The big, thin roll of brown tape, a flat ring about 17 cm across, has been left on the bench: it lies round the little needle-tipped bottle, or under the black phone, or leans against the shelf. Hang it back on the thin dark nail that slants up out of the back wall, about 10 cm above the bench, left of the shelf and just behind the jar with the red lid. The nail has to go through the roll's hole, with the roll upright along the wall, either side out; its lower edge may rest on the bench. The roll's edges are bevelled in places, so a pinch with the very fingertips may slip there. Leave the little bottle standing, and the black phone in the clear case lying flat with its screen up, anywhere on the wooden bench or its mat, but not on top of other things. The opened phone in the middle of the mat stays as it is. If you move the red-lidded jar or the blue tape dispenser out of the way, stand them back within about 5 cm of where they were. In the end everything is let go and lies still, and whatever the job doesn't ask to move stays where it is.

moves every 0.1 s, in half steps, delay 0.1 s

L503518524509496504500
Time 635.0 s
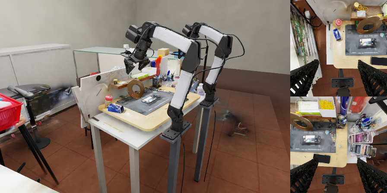C523 R572560593463588530563500578094 L484561484467589531566499575094

L506534548516494509500
L507544568524492514493
L501528576532488524493
L491518579537482528500
L483496559532484524500
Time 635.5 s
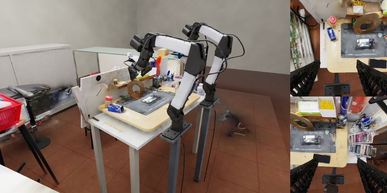C523 R572560593463588530563500578094 L488573493467587536566494575088

L477496562533482526500
L478502567535482527500
L490518578536484525500
L485498560533484523500
L480492561535482524492
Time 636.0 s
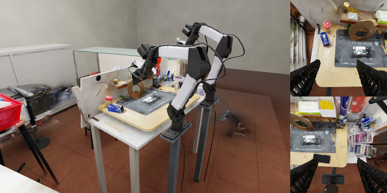C523 R572560593463588530563500578094 L490583505459580544562489577088

L481490567539482527492
L490506578539482527500
L485492560535484524500
L480486564539482525500
L477492572539482525500
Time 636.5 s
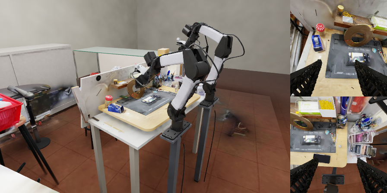C523 R572560593463588530563500578094 L491591515449569552559484579080

L488516581539482525500
L486504563532484520500
L480498561535484519492
L473492567538482522492
L478512577538484522500
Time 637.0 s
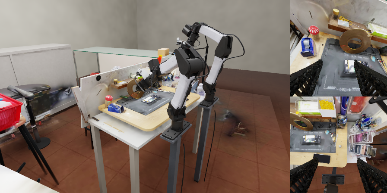C523 R572560593463588530563500578094 L491599525442559556556479580076

L483506559532488517500
L472498551530488516500
L464488548531488514500
L466502549525490513500
L470506543522492510500
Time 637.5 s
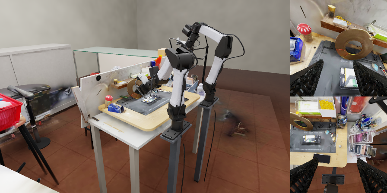C523 R572560593463588530563500578094 L488609536435549559554474580073

L474490533520494509500
L475480529520494509500
L475480526518494510500
L476484525514496507500
L477484523513496506500
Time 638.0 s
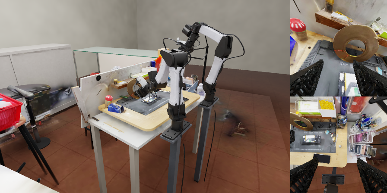C523 R572560593463588530563500578094 L486615541434546560554472580073

L474480523513496506500
L473478525514496507500
L473480525513496506500
L476476525513498506500
L480472522513498506500
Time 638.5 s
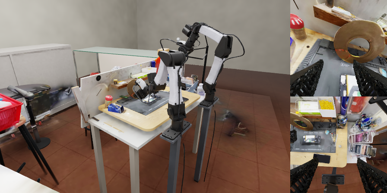C523 R572560593463588530563500578094 L484618542434546559553472580073

L482468522513498506500
L484470520513498506500
L485470519513498506500
L485472519511498505500
L485472519511498505500
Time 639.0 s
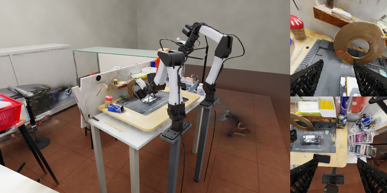C523 R572560593463588530563500578094 L484618542433545560553471580073

L486474517510498507500
L486474517510498507500
L486472517510498507500
L486474517508498506500
L486474517508498506500
L486474517508498506500
L486474517508498506500
L487474515508498506500
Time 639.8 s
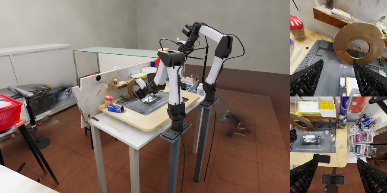C523 R572560593463588530563500578094 L483617543433544560553471580073

L488478514508498506500
L491486506505498503500
L493492503
L493490503
L493490503
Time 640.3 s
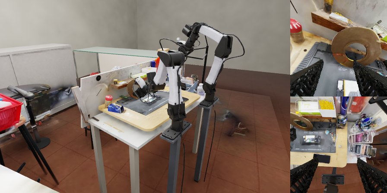C523 R572560593463588530563500578094 L483615544433542561553470579073

L493490503
L493492503
L493492503
L493492503
L493492503
L494492501
L494494501
L493494500
L494494501
L480502511502498504500
L467512523504498505500
L457516531504498505500
L461512532504498505500
L475500526505500506500
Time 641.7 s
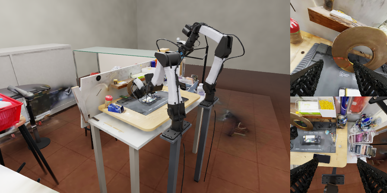C523 R572560593463588530563500578094 L478619547431541559551470580073

L480496525505502506500
L481498521504504505500
L480500518
L487500515
L491500516
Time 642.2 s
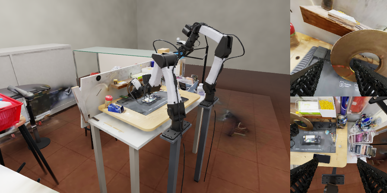C523 R572560593463588530563500578094 L474620550429539559551470581073

L493502517
L490502518
L489504519
L493502517
L498502513502506501500
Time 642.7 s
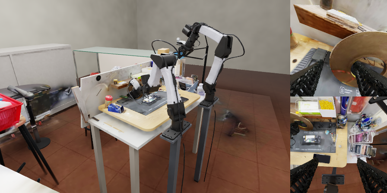C523 R572560593463588530563500578094 L471620552429538559550470581073

L502500508500506500500
L502500508500506500500
L502500508500506500500
L502500508500506500500
L503502507500506500500
L503502507500506500500
L503502507
L503502507
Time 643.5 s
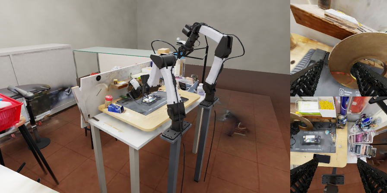C523 R572560593463588530563500578094 L471620553429538559551470581073

L503502507
L504502505
L502502504
L502500504
L502500504
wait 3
L501500503500502500495
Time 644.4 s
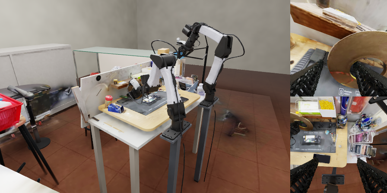C523 R572560593463588530563500578094 L471620553430538560552470580073

L501500503500502500495
L499498502502500501490
L499498502502500501490
L498498499500500500490
L500498500500500500490
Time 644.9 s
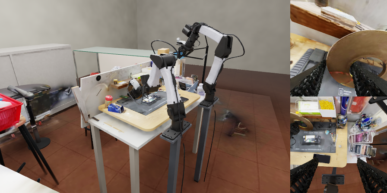C523 R572560593463588530563500578094 L471621554430538560552470580058

L500498500500500500490
L502498501500500500490
L500498500500500500490
L500498500500500500495
L500498500500500500495
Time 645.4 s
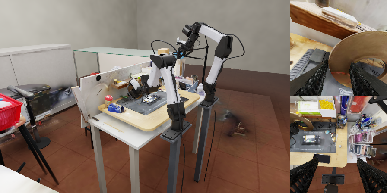C523 R572560593463588530563500578094 L471621553430538560552470580050

L502498501500500500495
L502498501500500500505
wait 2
L510472492
L520446485
L531416473
L535386461502500504500
L520374446501500513500
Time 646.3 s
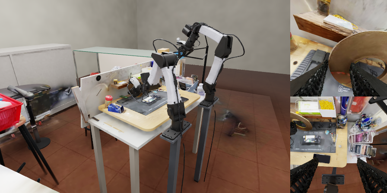C523 R572560593463588530563500578094 L471617552430540560552471580051

L504384435494500520500
L475402420484498530500
L453410409479498537500
L436414402478498543500
L438410406477502547500
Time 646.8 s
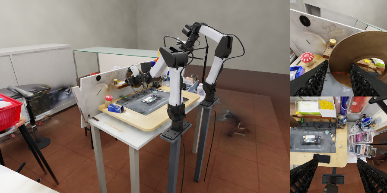C523 R572560593463588530563500578094 L469592543425528560556478580051

L451420423480506547500
L462426435484510545500
L472432449490512542500
L472432449492512543500
L469426447494512547500
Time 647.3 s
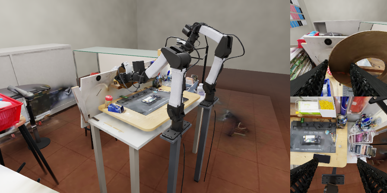C523 R572560593463588530563500578094 L453582525419518555557506582051

L475428451496510544500
L474430450497510547500
L473440452496512548500
L476452457495512543500
L472464456493510541500
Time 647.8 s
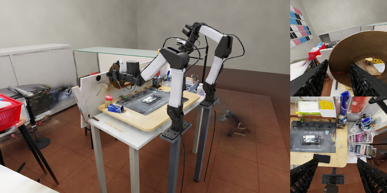C523 R572560593463588530563500578094 L443573515417503556555522580051

L471468458490512542500
L477468462493512539500
L475466466493510539500
L480458476494512537500
L479456481495510535500
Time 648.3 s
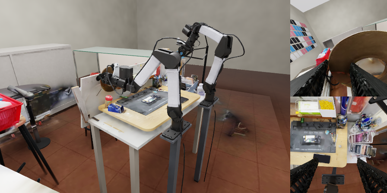C523 R572560593463588530563500578094 L433573503419492558551539576051

L485456483496508531500
L495468497497508522500
L501480506496508512500
L503490509498506506500
L500496507499504502500
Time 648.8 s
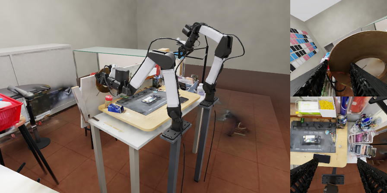C523 R572560593463588530563500578094 L429572501422486561549548573051

L497500508498502499500
L495504507
L494508508498502496500
L497508508
L500502507
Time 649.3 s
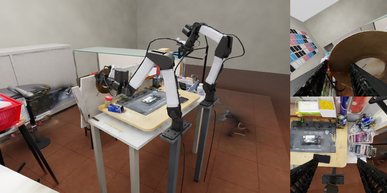C523 R572560593463588530563500578094 L428573501423488562550549572051

L501498506
L501496506
L501496506
L501496506
L501496506
L501496506
L501496506
L502496504
L502496504
